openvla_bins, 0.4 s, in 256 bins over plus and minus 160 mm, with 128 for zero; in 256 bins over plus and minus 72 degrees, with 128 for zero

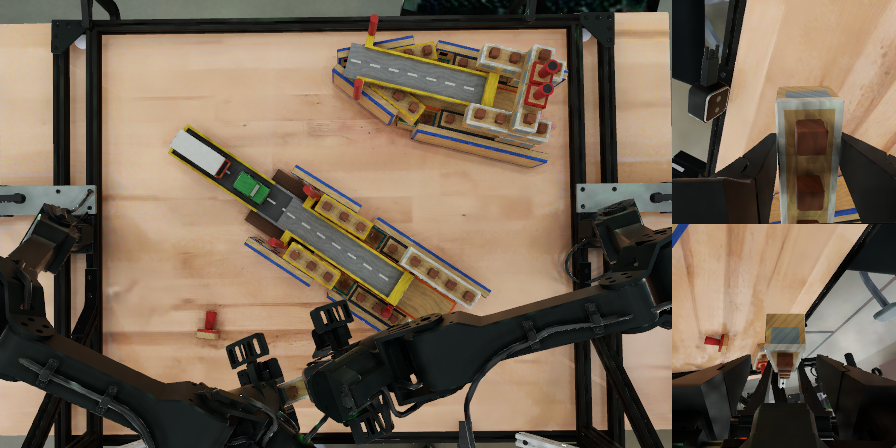R -13 222 686, -48 42 77, 35 90 -27, 59. L -78 255 707, 23 20 95, -36 -89 28, 31. Camera 851, 0 -2 -100

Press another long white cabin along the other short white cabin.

126 130 132 128 128 128 59 128 128 128 128 128 128 0
